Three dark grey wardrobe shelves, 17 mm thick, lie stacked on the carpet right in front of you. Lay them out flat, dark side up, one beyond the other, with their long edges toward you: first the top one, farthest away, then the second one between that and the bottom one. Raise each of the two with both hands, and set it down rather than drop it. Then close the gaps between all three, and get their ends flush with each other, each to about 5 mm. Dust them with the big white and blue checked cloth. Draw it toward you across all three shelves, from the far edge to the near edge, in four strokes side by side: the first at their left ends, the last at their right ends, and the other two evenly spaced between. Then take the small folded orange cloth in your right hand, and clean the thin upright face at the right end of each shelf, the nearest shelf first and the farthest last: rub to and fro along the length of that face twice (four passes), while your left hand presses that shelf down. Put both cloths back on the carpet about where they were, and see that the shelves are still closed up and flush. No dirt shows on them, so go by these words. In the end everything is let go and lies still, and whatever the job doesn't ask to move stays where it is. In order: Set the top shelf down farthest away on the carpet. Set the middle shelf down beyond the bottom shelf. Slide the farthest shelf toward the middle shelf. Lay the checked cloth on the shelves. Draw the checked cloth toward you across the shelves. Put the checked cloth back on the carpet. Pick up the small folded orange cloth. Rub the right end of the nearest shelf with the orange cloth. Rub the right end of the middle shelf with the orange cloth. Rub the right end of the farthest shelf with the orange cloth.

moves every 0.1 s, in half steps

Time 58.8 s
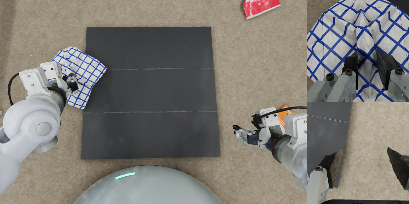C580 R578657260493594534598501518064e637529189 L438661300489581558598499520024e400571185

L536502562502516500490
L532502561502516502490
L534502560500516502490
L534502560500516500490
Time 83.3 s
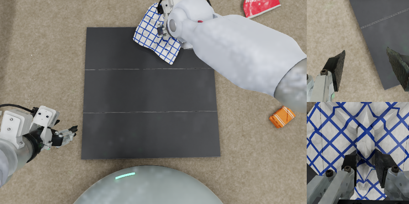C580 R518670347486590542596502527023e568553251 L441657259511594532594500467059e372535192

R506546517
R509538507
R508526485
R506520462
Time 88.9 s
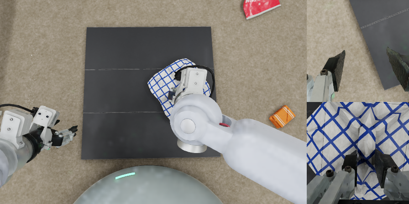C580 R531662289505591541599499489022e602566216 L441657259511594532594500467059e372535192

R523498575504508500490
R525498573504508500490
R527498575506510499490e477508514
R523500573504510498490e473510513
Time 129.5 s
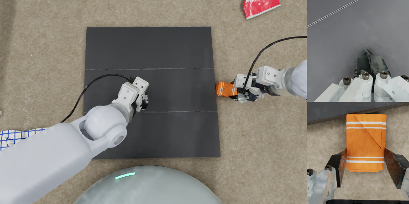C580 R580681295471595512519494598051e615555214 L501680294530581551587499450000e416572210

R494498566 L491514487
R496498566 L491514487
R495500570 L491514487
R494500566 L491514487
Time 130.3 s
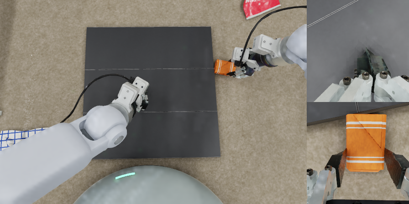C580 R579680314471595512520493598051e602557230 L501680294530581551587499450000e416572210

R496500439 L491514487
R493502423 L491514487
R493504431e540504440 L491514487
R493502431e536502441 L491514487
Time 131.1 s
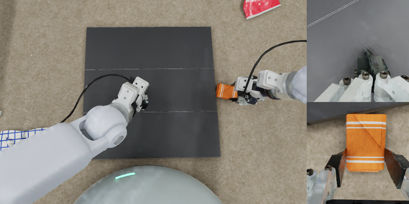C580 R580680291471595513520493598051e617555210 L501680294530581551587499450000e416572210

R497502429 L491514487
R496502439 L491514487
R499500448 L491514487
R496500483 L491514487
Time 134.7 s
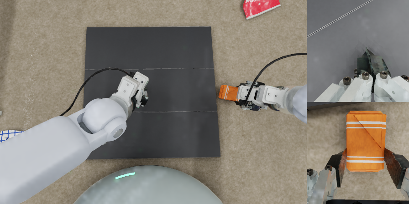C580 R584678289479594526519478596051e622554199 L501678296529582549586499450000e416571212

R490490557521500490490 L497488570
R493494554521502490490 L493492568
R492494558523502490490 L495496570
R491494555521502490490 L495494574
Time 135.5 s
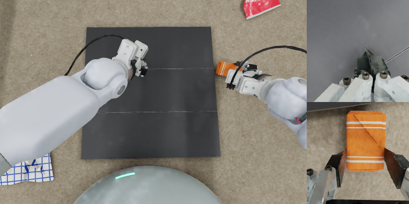C580 R582676312493584553516448584051e614561202 L500677321529582549587499450000e429567226

R496500526511500495490e480518498 L497504532
R496502520509502495490e480518496 L498506524
R495504514506502499490 L498506518
R499504512506500499490 L500504516
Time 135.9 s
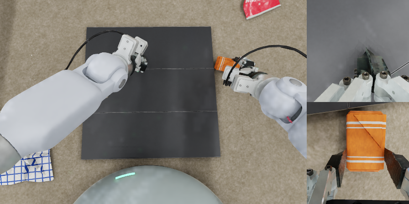C580 R581676316496581558515443581051e611564202 L499679325529582549587499450000e433566228

R499502514506500497490 L500504518
R497502508 L501504512
R498500504 L499504506
L500504502
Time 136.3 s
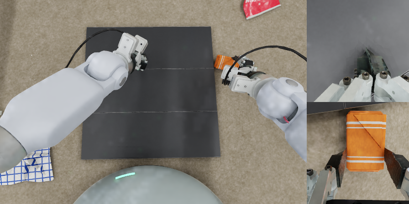C580 R580676318497580560515442580051e610565203 L500680327529582550587500450000e436566229

L500506498
L498506498
L498506496
L497506494
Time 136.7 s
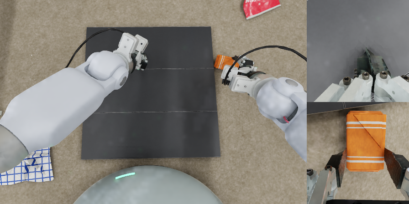C580 R580676318497580560515441580051e610565203 L500680328529581550587500450000e436566229

L497506494
L497506494
L497506494
L496506496
L496506496
L496506496
L497506494
L497506494
L496506496
L497506494
R494500499 L497508494
R488500497 L495510491
R486500519 L495510489
R486502539 L495512487
R492500560 L493512487
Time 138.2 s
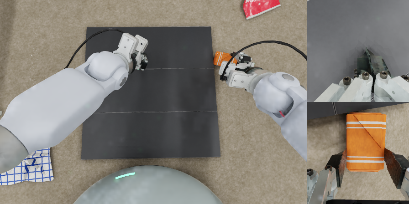C580 R579676323497580560514441580051e607566207 L500680328529581551587500450000e436566229

R495500570 L493514487
R496500566 L493514485
R496500566 L493516485
R495502568 L491516485
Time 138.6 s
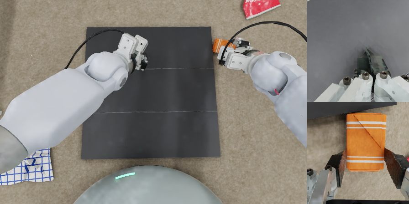C580 R579676334497580560514441580051e601567216 L500680328530581551587500450000e436566229

R494500564 L492516483
R496500566 L492518483
R495502568 L492518483
R496500564 L492518483
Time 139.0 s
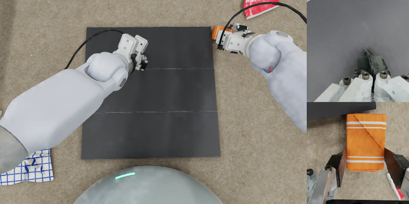C580 R578676350497580560514441580051e589565229 L500680328530581551587500450000e436566229

R497500554 L492518483
R497500550 L492518483
R497500510 L492518483
R499500470 L492518483
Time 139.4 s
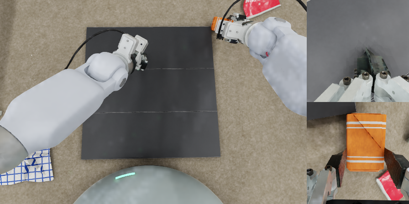C580 R578675356498580560515441579051e583563236 L500680328530581551587500450000e436566229

R498506436 L492518483
R493506423 L492518483
R493502431 L492518483
R493502431 L492518483
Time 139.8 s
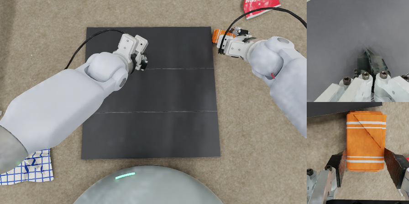C580 R579676343498580560515441579051e595566223 L500680328530581551587500450000e436566229

R493500427 L492518483
R493502431 L492518483
R493504431e530508439 L492518483
R495502427e530506435 L492518483
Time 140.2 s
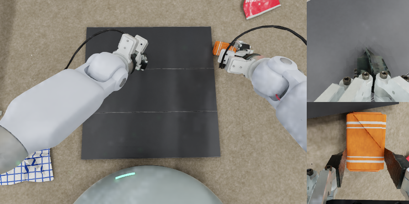C580 R579676329498580560514441579051e603567211 L500680328530581551587500450000e436566229

R497504429 L492518483
R498502440 L492518483
R499500448 L492518483
R497502488 L492518483e498496504
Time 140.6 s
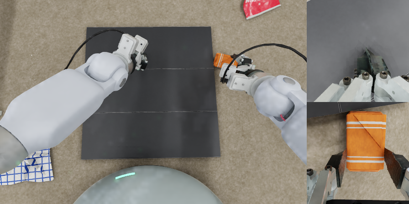C580 R579676319497580560514441579051e608567204 L500680328530580551587499450000e436566229

R494502525 L492518483e498496504
R492498560 L492518483
R493498572 L492518483
R494500566 L492518483
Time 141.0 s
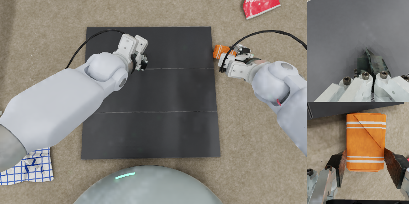C580 R579676328497580560514441580051e604568210 L500680328530580551587500450000e436566230

R496500564 L492518483
R495502568 L492518483
R496500564 L492518483
R496500566 L492518483
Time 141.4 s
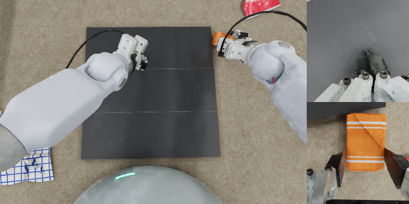C580 R578676343497580560514441579051e594567223 L500680328530580551587500450000e436566230

R495502568 L492518483
R496500564 L492518483
R497500554 L492518483
R497502548 L492518483
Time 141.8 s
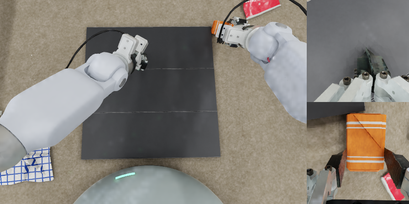C580 R578676355497580560514441580051e585565234 L500680328530580551587500450000e436566230

R497500510 L492518483
R499500470 L492518483
R498506436 L492518483
R493506423 L492518483
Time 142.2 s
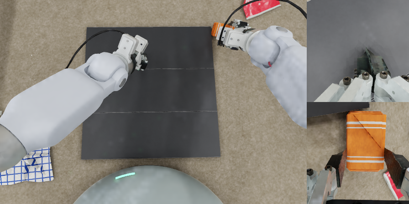C580 R579676351498580560515441579051e588565231 L500680328530580551587500450000e436566230

R493502431 L492518483
R493502431 L492518483
R493502427 L492518483
R495504431e532512437 L492518483
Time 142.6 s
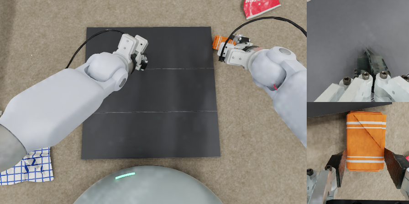C580 R579676337498580560515441579051e598568217 L500680328530580551587500450000e436566230

R495502431e528510436 L492518483
R495500427 L492518483
R497502431 L492518483
R496502441 L492518483
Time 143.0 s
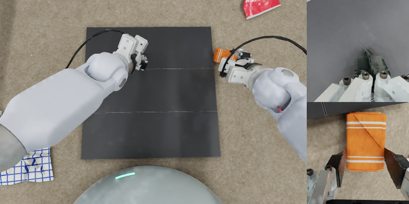C580 R579676323497580560514441579051e605568205 L500680328530580551587500450000e436566230

R499500446 L492518483
R505500466 L493512487
R511498485 L497506494
R516478500 L497486494
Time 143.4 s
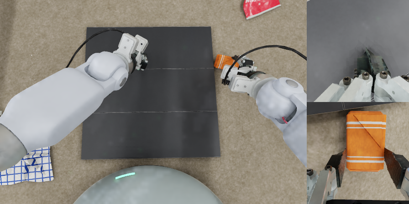C580 R581675318497580560514441580051e609567200 L500680327529581550587500450000e435565230

R518464498 L496466496
R516460498 L504450504
R514462497 L517438514
R506478497 L517458512
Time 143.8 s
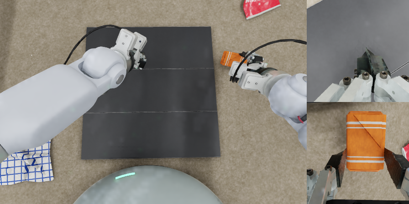C580 R584668318497580560514441579051e613563199 L499673326528583549587500450000e429564230

R502492498 L511478511
R497504494 L507488509
R499504494 L505490509
R499504494 L505490509
R498504496 L505490507
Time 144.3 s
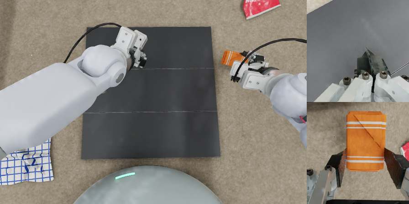C580 R584667318497580560514441579051e614563198 L499672327528582549587500450000e429563230

L506494505
L502498502
hold
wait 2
R511502485499516506490 L475492488500498500514
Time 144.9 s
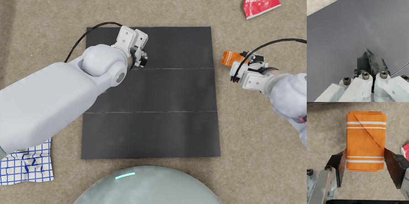C580 R584667318497580560515441580051e614563198 L500671327529582550587500450000e429563230

R525502472499530512490 L454484473500496500509
R525504468499534514490 L445482463498496502512
R525502470499534514490 L458480458498498500507
R523500470501534514490 L459476462500498498512
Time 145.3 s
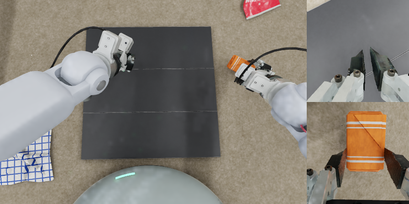C580 R590668312504581558539445574051e612565192 L489668322526582551588500453012e416562225

R525500468501534512490 L454480459500496500509
R525502468501536514490 L456480460498496500513
R525502470501536514490e468526455 L460480460498498498510
R527502470501534514490e464526456 L453478463500498500514
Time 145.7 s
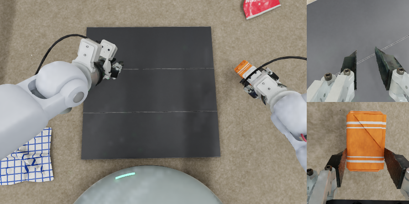C580 R596669304511582556564451559051e608570182 L476663314524582551590501456029e403559217

R527502468501536514490 L452480461498496500510e446474475
R531500469501536512490 L455480462498496498513e448470477
R527500470501534514490 L453478463500498500509
R527500470501536514490 L454480461500498500513
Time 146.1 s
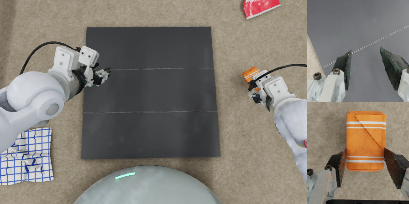C580 R602670297517584552582459540051e600574175 L465659307523583552591500459043e393554212

R529500471501536512490 L456482460498498500510
R527500470501536514490 L454480461498496500514
R529500469499536514490 L451478463500496500510
R531502467497538514490e279572497 L452480461500498500513
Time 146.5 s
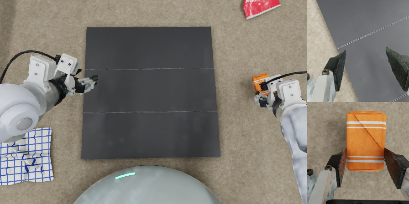C580 R607670292521585549591465523051e589579169 L455656301521583552592500462057e385549205

R523504466496542518490e285556525 L454482461498498500509
R525500470500546520490e327530548 L455480464498496498513
R529502471506540519490 L455480464500496498509
R519498488507522511490 L474488475500498500506
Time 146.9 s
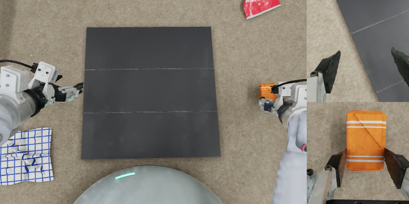C580 R612672284522588542597477496051e555587174 L443652293519583552594500465072e378543197

R512496499502506500490 L497496490
R501494506 L508498497
R501494506 L504502496
R501496506 L502502496
R501496506
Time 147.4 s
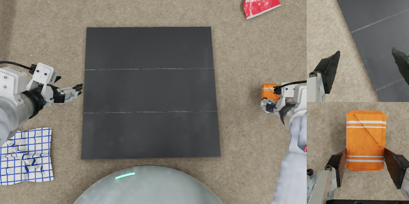C580 R613672284523588542597477495051e555587174 L443651293519583552594500465073e377542196

R502496504
hold
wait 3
R518502480495498510490
R538506455492496517490
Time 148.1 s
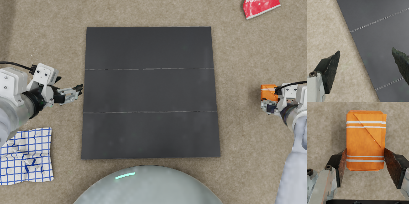C580 R612672283519589541598481497051e555587175 L444651292519583552594500465073e377542196

R564502446490498515490
R560508440488496517490
R556510441488494519490
R558508443489496515490
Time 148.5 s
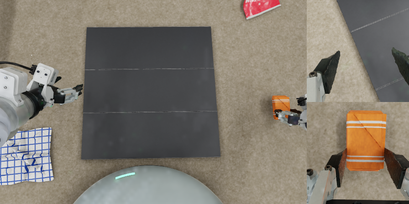C580 R623673273505593535600494501051e569586173 L444651292519583552594500465073e377542196

R545520454491498511490
R529534467493498509490
R514542477495498506490
R507538493
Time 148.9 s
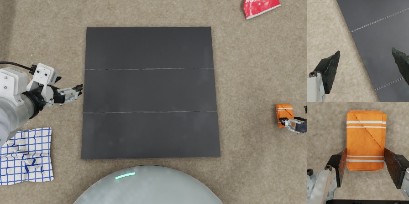C580 R629679266499595531600500503051e576584174 L444651292519583552594500465073e377542196

R500528498e486506519
R500518498e484506517
R498510502502502502516
R498504500500502500516
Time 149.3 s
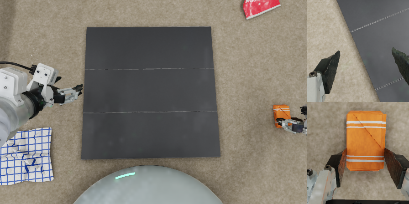C580 R629682266499595531600500503057e574585176 L444651292519583552594500465073e377542196

R500494498500502500529
R500486500500500500519
R502462498500500500518
R503442494502500500510
